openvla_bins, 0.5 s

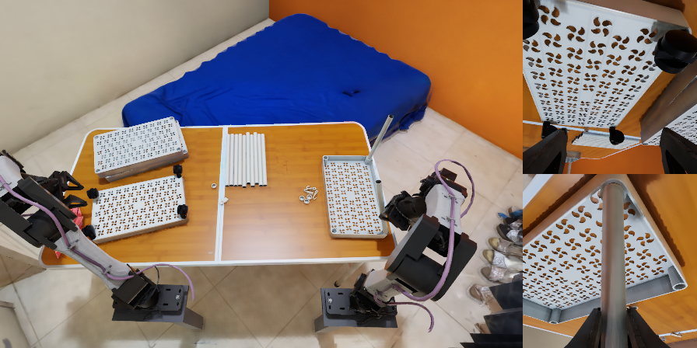R 381 126 888, -30 28 91, -60 68 -41, 15. L -572 68 908, 44 26 86, -47 -75 47, 61. Camera 947, -1 -53 -85

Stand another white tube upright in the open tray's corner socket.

133 130 117 159 91 141 0 128 128 128 128 128 128 175
